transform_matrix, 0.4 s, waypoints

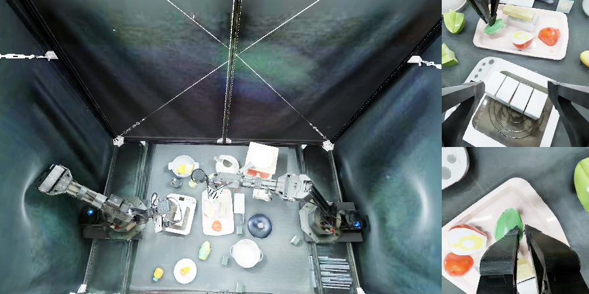R 117 54 42, -4 17 -99, 87 -48 -11, 4. L 10 221 129, 20 -72 -66, -97 -26 -1, 65. Camera -227 52 1259, 45 -3 -89, 1 -100 3
right matrix: 0.487 0.873 -0.035 0.117 0.864 -0.475 0.166 0.054 0.128 -0.111 -0.986 0.042; gripper: 0.004
left matrix: 0.167 -0.965 0.202 0.010 -0.638 -0.262 -0.724 0.221 0.752 -0.007 -0.659 0.129; gripper: 0.065

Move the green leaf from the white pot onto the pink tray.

right matrix: 0.479 0.877 -0.030 0.112 0.869 -0.469 0.157 0.053 0.124 -0.101 -0.987 0.023; gripper: 0.000
left matrix: 0.167 -0.965 0.201 0.010 -0.637 -0.261 -0.725 0.221 0.752 -0.006 -0.659 0.129
